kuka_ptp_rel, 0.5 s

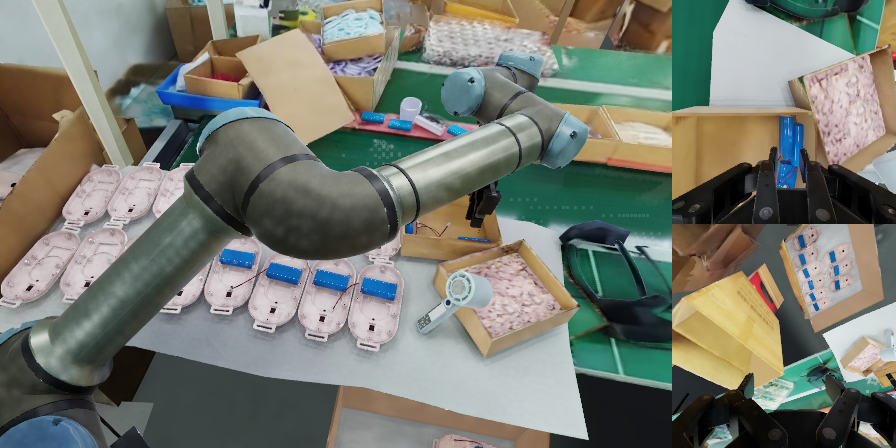R joints 45 -128 110 -95 -71 -41, 370 -362 428, 48 -2 -87, 0 100 -2, 87. L joints 77 -30 33 -79 -103 -141, 784 202 86, -29 -16 -94, -71 -63 32, 29. Camera 147 1 749, 48 45 -75, 69 -73 1

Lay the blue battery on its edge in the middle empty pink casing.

R: GRIP(87.6)
L: PTP_REL {A1 0.28, A2 4.96, A3 -5.88, A4 4.27, A5 -3.73, A6 0.96}
L: GRIP(29.9)
